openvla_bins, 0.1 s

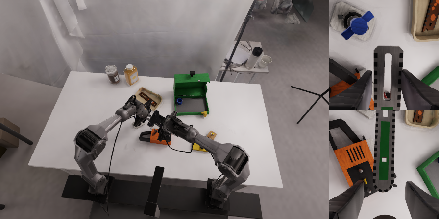R 3 85 973, -14 9 99, 50 -85 15, 49. L -106 36 1060, 14 24 96, 51 -85 14, 32. Camera 1059, 1 -51 -86

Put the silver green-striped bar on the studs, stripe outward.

128 128 134 128 128 128 127 128 128 128 128 128 128 0
